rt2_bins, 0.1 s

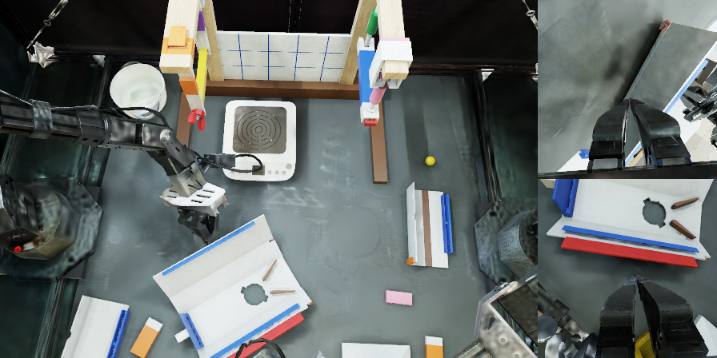R -219 10 49, 51 33 -80, 68 -72 14, 0. L -18 140 62, -58 -39 -71, -27 -73 62, 0. Camera -183 23 836, 36 2 -93, 5 -100 0

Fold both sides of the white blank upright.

0 131 130 124 128 128 129 255 125 127 122 129 127 127 255
